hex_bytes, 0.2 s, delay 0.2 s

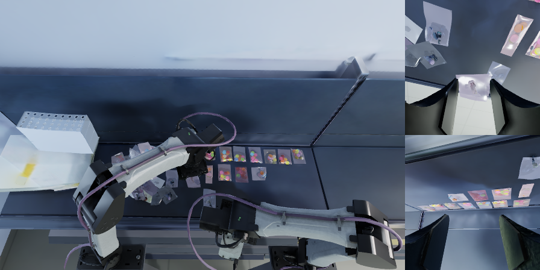R 138 784 218, 13 94 31, -96 4 28, 68. L -22 790 334, -9 96 28, 96 2 26, 43. Camera 898, 2 85 53, 100 -2 0

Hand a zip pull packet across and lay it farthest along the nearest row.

7E893F8127AB81A70F3788019207CC7C37D28D08A6
